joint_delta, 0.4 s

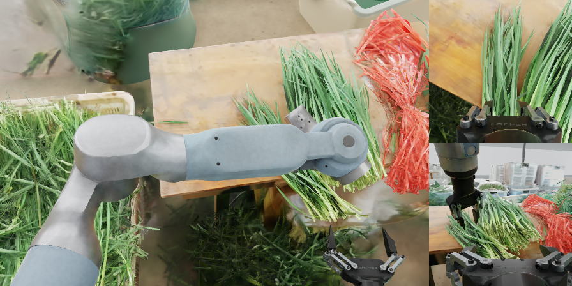R joints -97 78 34 128 9 -15 -4, 416 -213 113, 95 15 -29, 16 -99 2, 104. L joints -19 -87 62 -72 -149 -32 -81, 572 -77 66, 38 11 -92, 71 -67 21, 39. Camera 125 20 913, 46 10 -88, 21 -98 0

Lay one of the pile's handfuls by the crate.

L510500505509504503511499
